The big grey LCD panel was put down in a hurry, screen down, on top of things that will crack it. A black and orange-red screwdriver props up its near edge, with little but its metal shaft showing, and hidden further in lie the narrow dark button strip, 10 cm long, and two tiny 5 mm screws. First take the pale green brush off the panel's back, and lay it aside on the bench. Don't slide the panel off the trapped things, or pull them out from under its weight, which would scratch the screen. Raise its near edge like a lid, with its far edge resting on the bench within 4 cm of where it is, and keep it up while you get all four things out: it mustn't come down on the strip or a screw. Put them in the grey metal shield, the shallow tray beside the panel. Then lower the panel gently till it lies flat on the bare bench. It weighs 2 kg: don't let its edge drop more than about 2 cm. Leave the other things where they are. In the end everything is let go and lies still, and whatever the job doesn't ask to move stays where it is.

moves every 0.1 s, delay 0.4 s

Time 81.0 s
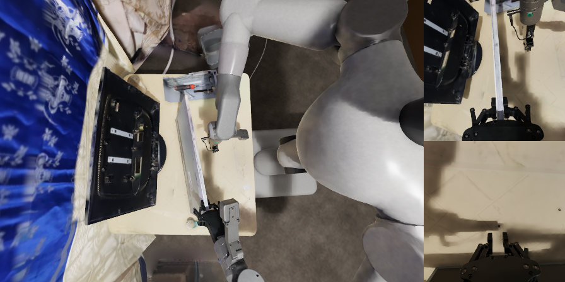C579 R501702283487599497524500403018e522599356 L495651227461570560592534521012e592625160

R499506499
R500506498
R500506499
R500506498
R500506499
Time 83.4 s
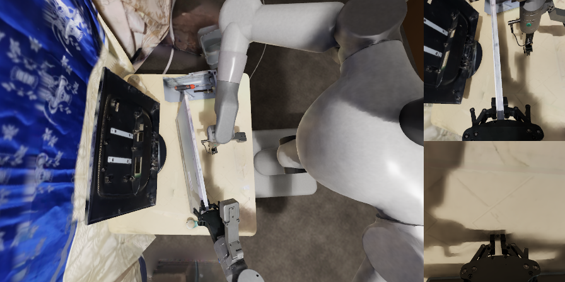C579 R500709282487599497524500403007e521602352 L495651227461570560592534521012e592625160

R500494500
R501488500
R511476502
R523467505
R516478503
R504492500
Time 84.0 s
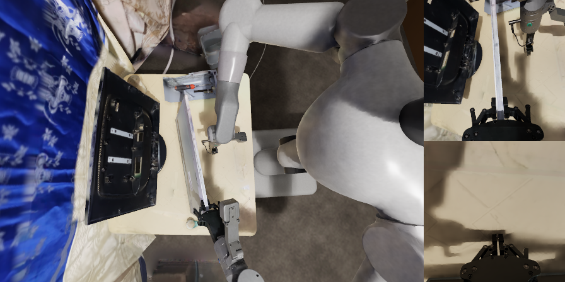C579 R501707282487599497524500403003e522601354 L495651227461570560592534521012e592625160

R498498500
R498498500
R498499500
hold
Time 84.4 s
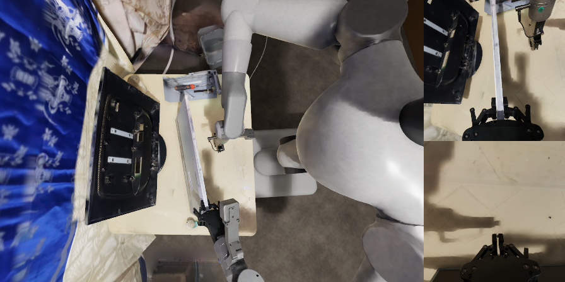C579 R507700283487599497524500403003e523598358 L495651227461570560592534521012e592625160

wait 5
R494500514500504500498
R487500527500508501498
R484499533499510501498
R491499518499506501498
R491500519500506501498
R488500525499508501498
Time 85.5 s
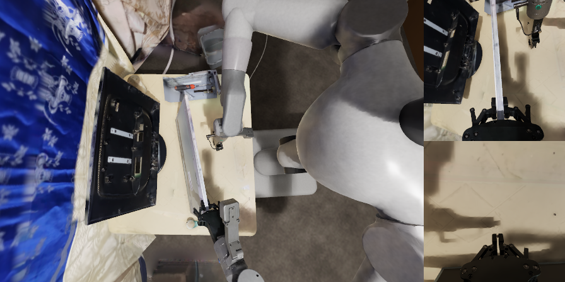C579 R505699287486599497520500402003e523597360 L495651227461570560592534521012e592625160

R483500533499510501498
R489500520500506501498
R490500519500506501498
R487500526499508501498
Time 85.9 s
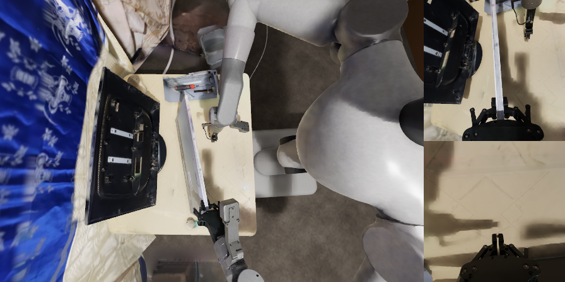C579 R500699297485599498510500400003e527596367 L495651227461570560592534521012e592625160

R483500534499510501498
R484499533499510501498
R484499532499510501498
R483500532500510501498
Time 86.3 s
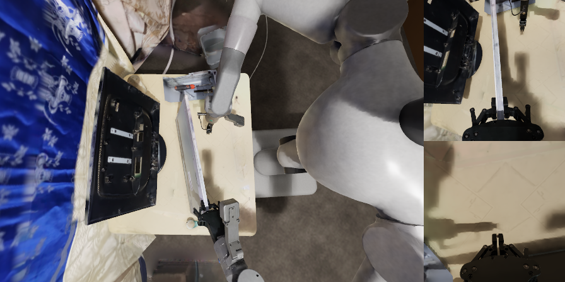C579 R495699307484599499499499400003e531594372 L495651227461570560592534521012e592625160

R490500519500506501498
R490500519499506501498
R487500526499508501498
R483500534500510501498
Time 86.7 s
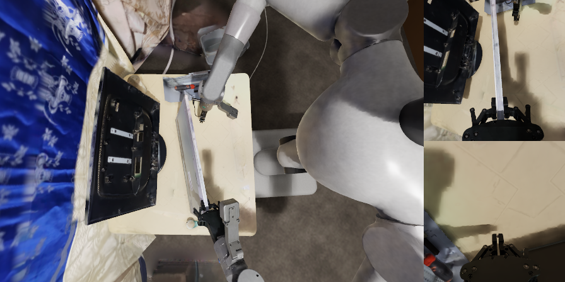C579 R488699321482598501485498401003e536592378 L495651227461570560592534521012e592625160

R490500519500506501498
R490500519500506501498e508504505
R487500525499508501498e509504506
R485502534500510501498
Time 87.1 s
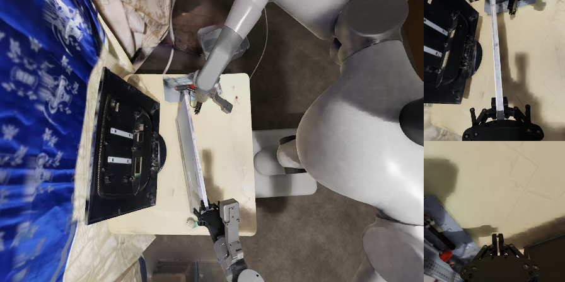C579 R483699331481598502474497403003e539591381 L495651227461570560592534521012e592625160

R485505532499508501498
R485508531499506501498
R490507523500504500498
R496509511
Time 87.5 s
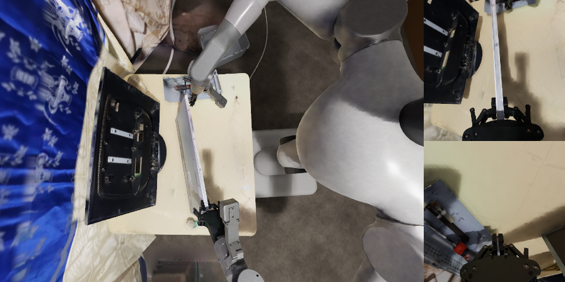C579 R477699341480598504464496407003e541591383 L495651227461570560592534521012e592625160

R498513503
R500510501500500500514
R502505500500500500510
R501502499500500500507
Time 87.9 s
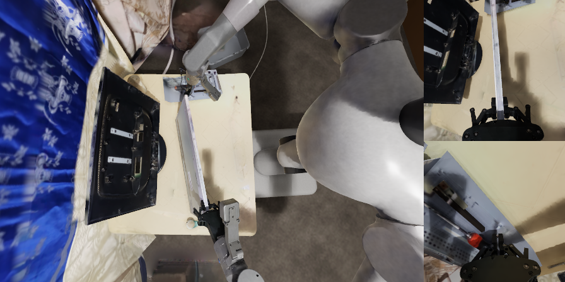C579 R472701351480598505457495410003e542592383 L495651227461570560592534521012e592625160

R501502499
R501502499
R501502499
R502491499
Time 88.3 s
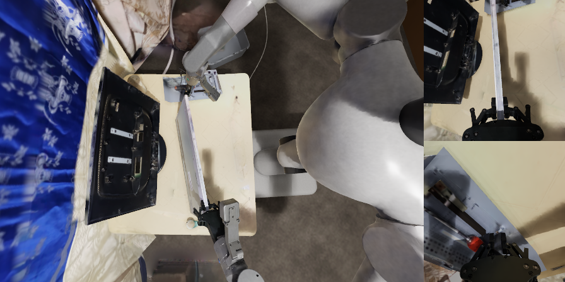C579 R471704352479598505457495410012e542593383 L495651227461570560592534521012e592625160

R503481499
R503468497
R504461494
R509473482499498500500
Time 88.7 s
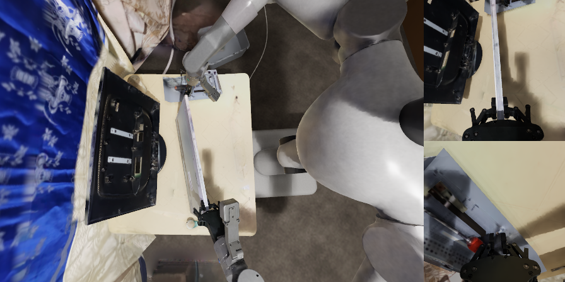C579 R472704352480598505457496410012e542592383 L495651227461570560592534521012e592625160

R514490471499498499500
R517498467499498498500e498508498
R516500467499497498506e497510496
R517504467499498498506
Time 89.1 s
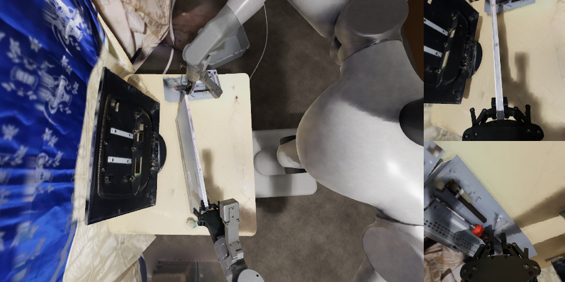C579 R474692350480598505457496410012e545589386 L495651227461570560592534521012e592625160

R518504466499498498500
R512502478
R511502479500498498500
R513503473
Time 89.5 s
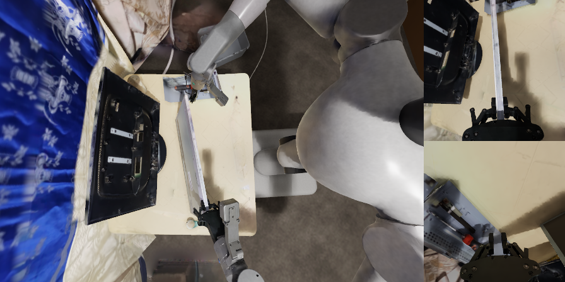C579 R482691337483598504459496409017e544590385 L495651227461570560592534521012e592625160

R517504464499497498500
R512503478499498498500
R510503479500498498500
R512503472
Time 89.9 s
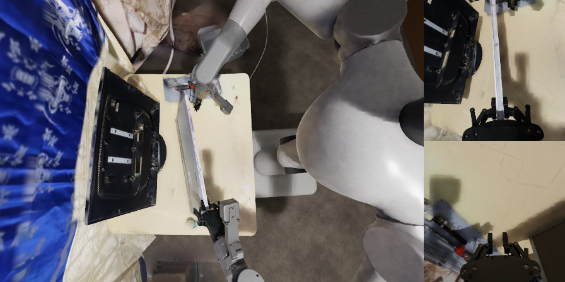C579 R486692328485599504460497408018e542592383 L495651227461570560592534521012e592625160

R515503463499497498500
R510502478499498498500
R509502479500499498500e487498487
R511503472500499498500e482498482
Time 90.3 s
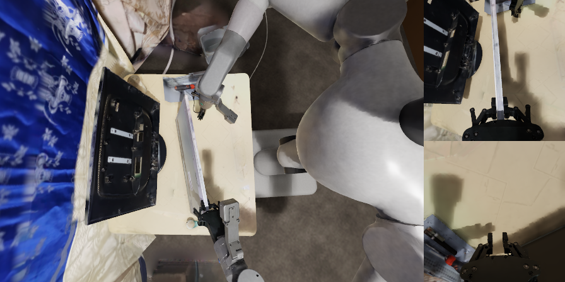C579 R491693318487599503462498408018e538594379 L495651227461570560592534521012e592625160

R511502464499497498500
R506501479
R507502480500498499500
R510503473
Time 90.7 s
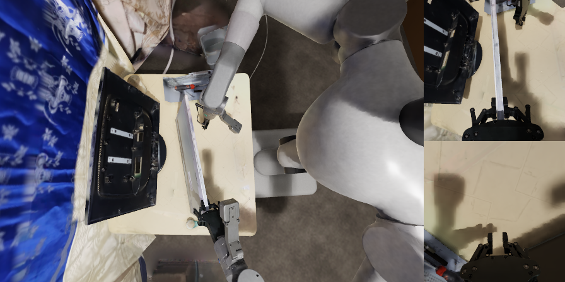C579 R496695307490599502463498407018e533596374 L495651227461570560592534521012e592625160

R514503464500498498500e482500473
R509502478e486493481
R505501479500498499500
R508503473500498499500
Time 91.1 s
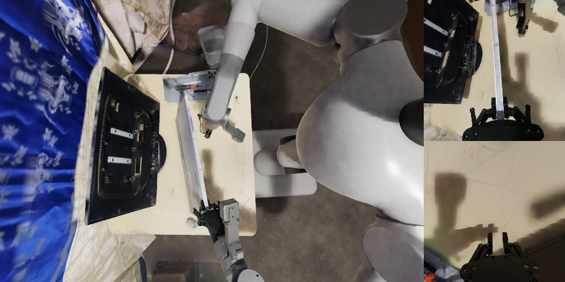C579 R500696295491600501466498406018e527597366 L495651227461570560592534521012e592625160

R513504465499497498500
R509503479
R508503479e490494478
R510505472500499498500e488495470
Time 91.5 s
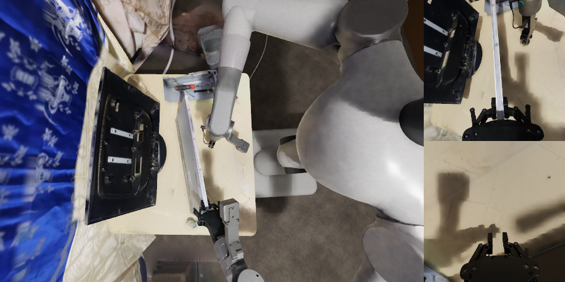C579 R504697286494600501467499405018e523598358 L495651227461570560592534521012e592625160

R510504469500497499500
R506503480
R507503484500499499500
R506503484e494495480
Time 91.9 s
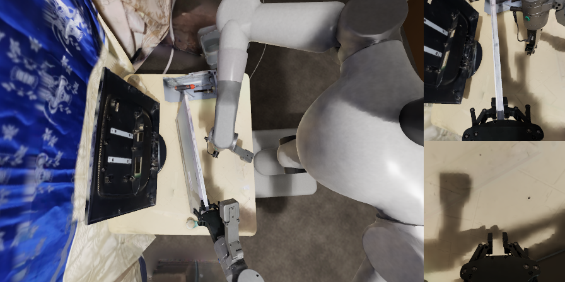C579 R509699274497600500470499405018e519599348 L495651227461570560592534521012e592625160

R507503483500499499500e494493479
R502501488
R502501490
R503502492500500499500
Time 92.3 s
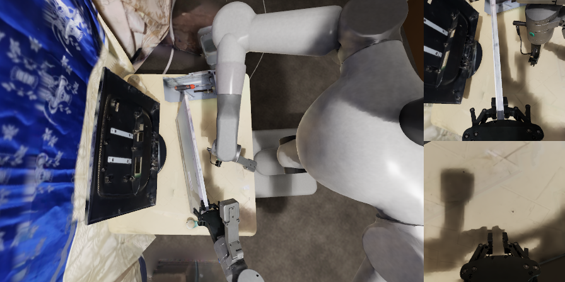C579 R512700267498600500471500404018e517600340 L495651227461570560592534521012e592625160

R504502493
R503501493e497492489
R503500493e496491489
R498500495500498501500
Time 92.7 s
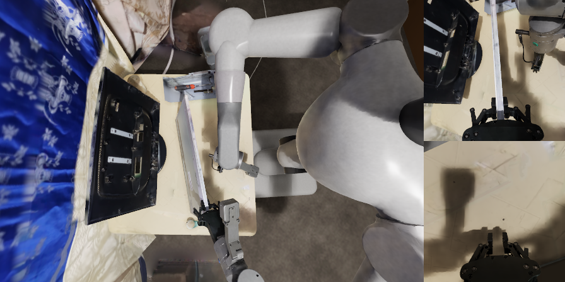C579 R514701262499600500472500404018e515598334 L495651227461570560592534521012e592625160

R500501495
R500500497
hold
hold
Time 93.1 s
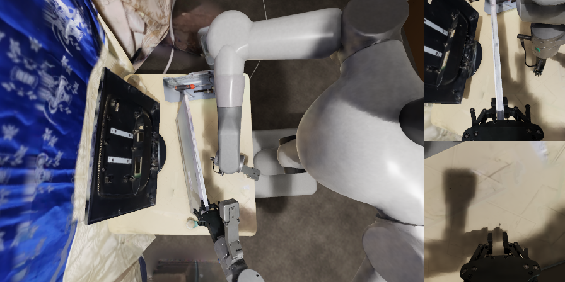C579 R515701259500600500472500404018e515597331 L495651227461570560592534521012e592625160

hold
R501502499
R501505499
R501506499
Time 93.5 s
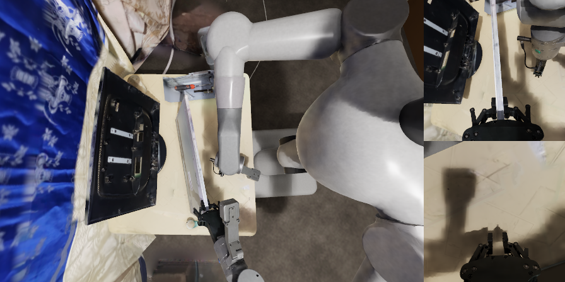C579 R515701258500600500473500404018e515597330 L495651227461570560592534521012e592625160

R501506499
R501506499
R501505499
R501506499
R501506499
R501506500
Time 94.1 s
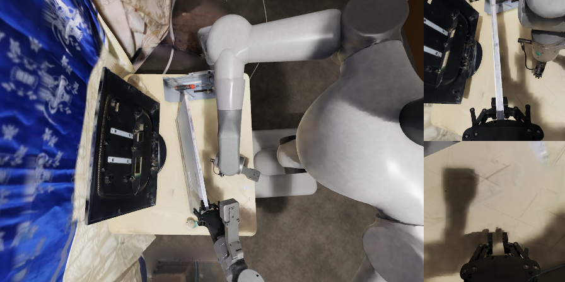C579 R515704258500600500473500404018e515599329 L495651227461570560592534521012e592625160

R501506500
R501506500
R501505500
R500504500
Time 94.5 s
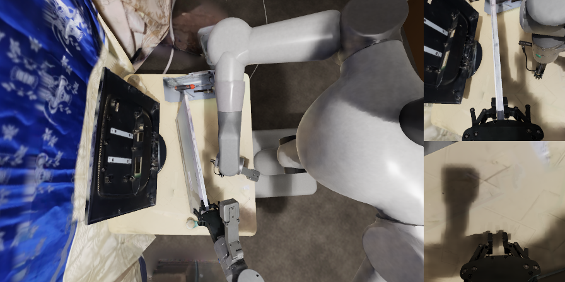C579 R516706258500600500473500404018e516600328 L495651227461570560592534521012e592625160

R500504500
R500504500
R501503500
R500503499
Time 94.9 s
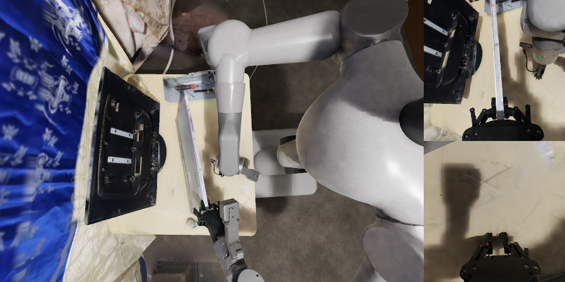C579 R516708258500600500473500404018e516601328 L495651227461570560592534521012e592625160

R500503499
R500500500
hold
R500499500
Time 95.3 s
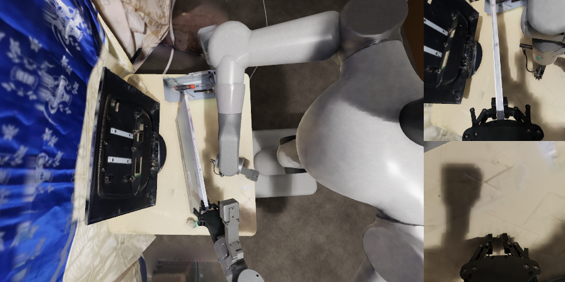C579 R516709258500600500473500404018e516601328 L495651227461570560592534521012e592625160

hold
R500501500500500500491
R499503501500500500491
R499502501500500500486
R500501500500500500491
hold
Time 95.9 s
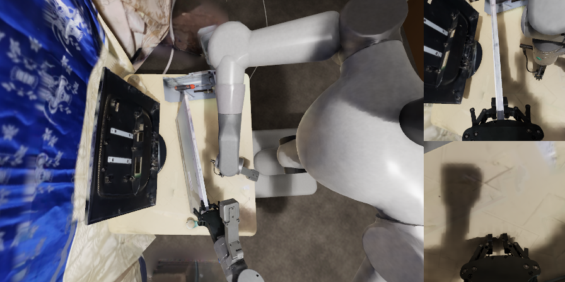C579 R516709258500600500473500404015e516602327 L495651227461570560592534521012e592625160

hold
hold
R500494500
R500488500
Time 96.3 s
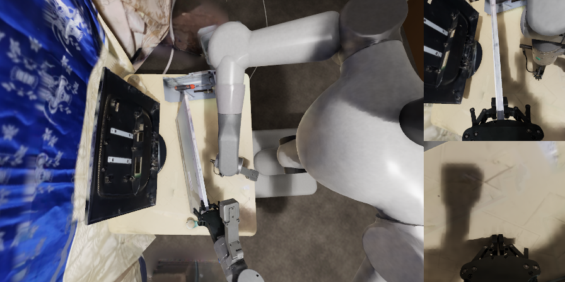C579 R516709258500600500473500404003e516601328 L495651227461570560592534521012e592625160

R499476500
R499468500
R498479499
R498493500
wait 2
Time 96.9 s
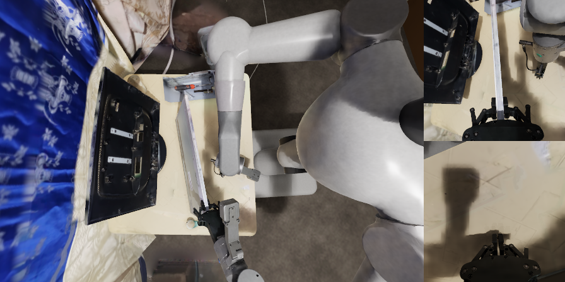C579 R516703258500600500473500404003e515599329 L495651227461570560592534521012e592625160

R495499515501499501498
R490499529501499502498
R487499536501499503498
R492499524
R492500523501499502498
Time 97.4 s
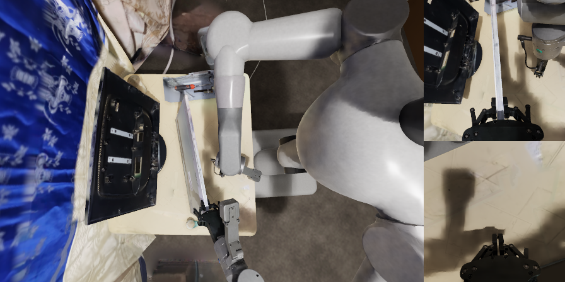C579 R516700259500600500474500404003e515596331 L495651227461570560592534521012e592625160

R489500529501498503498
R487500536501498503498
R492499524
R492499524501499502498
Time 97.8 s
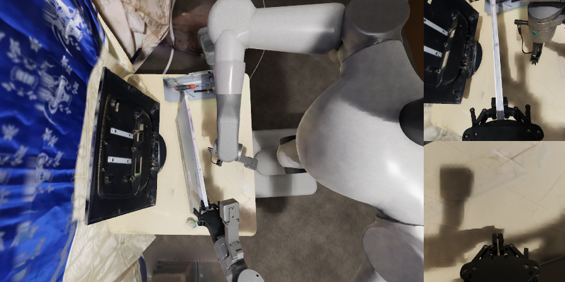C579 R511699270496600501475500403003e515593339 L495651227461570560592534521012e592625160

R490499529501498503498
R488500536501499503498
R492500524
R492499524501499501498
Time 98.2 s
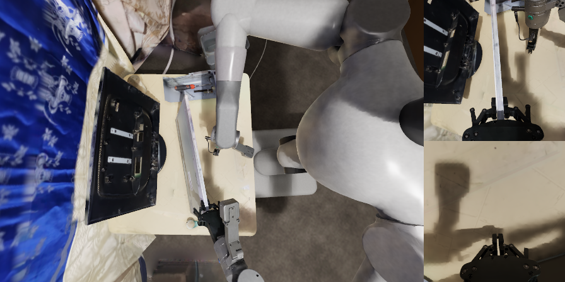C579 R507699282492600502478500402003e517589349 L495651227461570560592534521012e592625160

R490499529501498502498
R488499536501499503498
R493500524
R492500524501499502499
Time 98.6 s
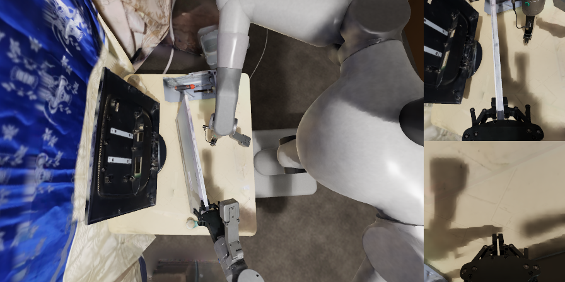C579 R503699293489599503480501402003e520586357 L495651227461570560592534521012e592625160

R489499529501498503499
R487499536e517499525
R492499523500500501499e514503519
R490500523501500502499
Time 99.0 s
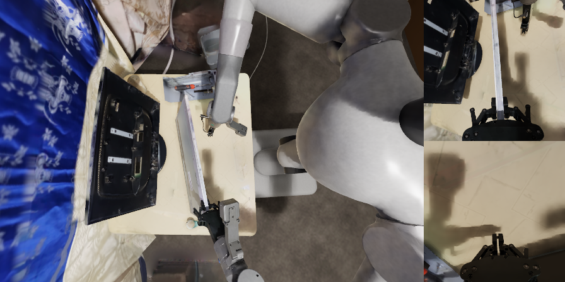C579 R499699304486599504481501402003e523584363 L495651227461570560592534521012e592625160

R486500527501498503498
R481500533501499503499
R487500523
R485499521501500502499e510503511
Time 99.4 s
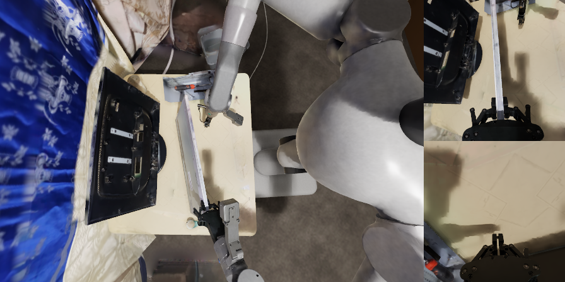C579 R494699315483598504484502401003e528583371 L495651227461570560592534521012e592625160

R480500525501498503499e511504512
R477501530501499503499
R485500519
R484499520501500502499
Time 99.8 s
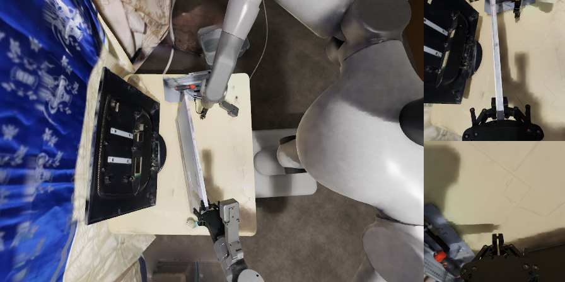C579 R487699325479598505486502401003e532582375 L495651227461570560592534521012e592625160

R479499524501499503499
R475500530501499503499
R484500520
R485502521501500501499e505505504
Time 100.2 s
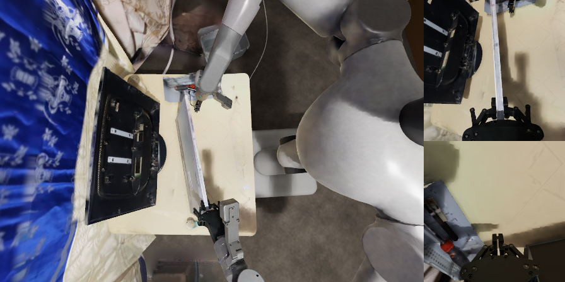C579 R481699333476597506487503401003e534582378 L495651227461570560592534521012e592625160

R482504525501499502499e504507503
R484505525
R491509515
R496514509
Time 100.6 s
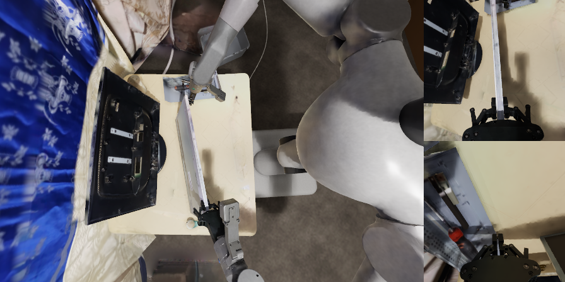C579 R472699342473596506489503401003e535582379 L495651227461570560592534521012e592625160

R500510504500500500514
R501504502500500500511
R500501500500500500507
hold
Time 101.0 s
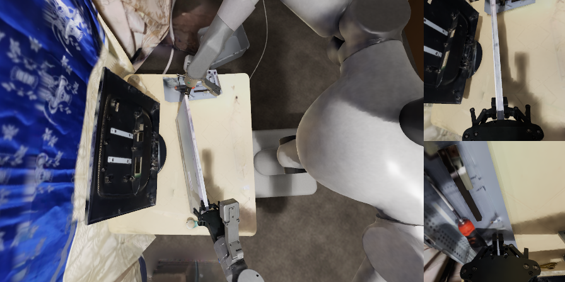C579 R467703350471596506489503401003e536584379 L495651227461570560592534521012e592625160

hold
hold
R501492500
R502485500
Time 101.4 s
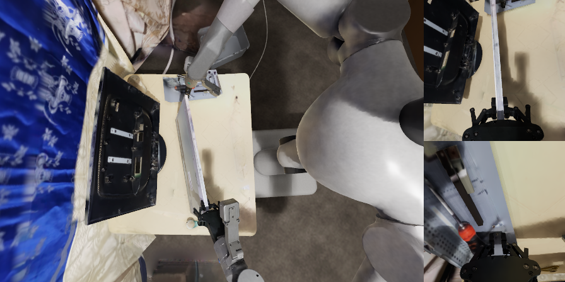C579 R467704351471595506489503401013e535585379 L495651227461570560592534521012e592625160

R502476500
R502471499
R502465501499500500509
R503461503499500500509
R503463506500500501520
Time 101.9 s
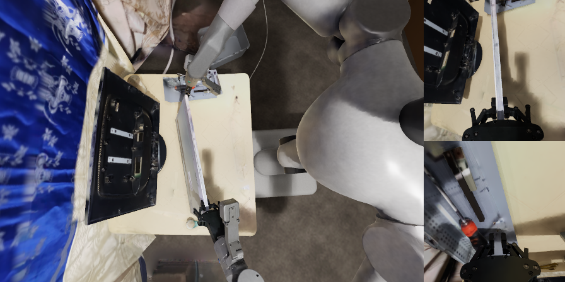C579 R468700351471596507489504401013e537583380 L495651227461570560592534521012e592625160

R504467507500500501516e522495515
R502481504499500501510e515500509
R499493501
hold
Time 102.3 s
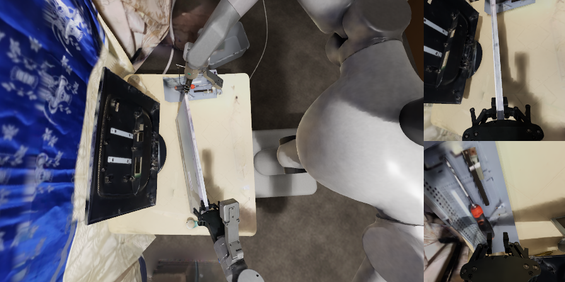C579 R470685352472596507489504401026e543578385 L495651227461570560592534521012e592625160

hold
hold
L506502502500500503490
L513504503499500506490
